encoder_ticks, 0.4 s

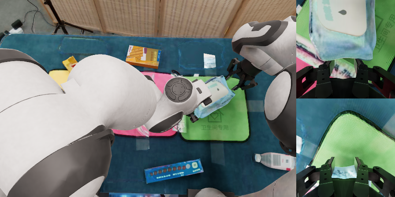R joints -2 21 -12 -127 22 134 -19, 487 -336 72, -15 24 -96, -84 -55 -1, 40. L joints -35 20 -11 -142 7 178 -40, 359 -152 64, 16 -24 -96, -84 -55 0, 40. Camera 100 -9 869, 34 2 -94, 8 -100 1
2030,2289,1907,601,2303,3569,1829,40,1651,2278,1925,434,2133,4071,1592,40

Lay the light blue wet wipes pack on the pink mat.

2033,2284,1912,589,2308,3561,1827,40,1656,2285,1920,446,2131,4086,1596,40
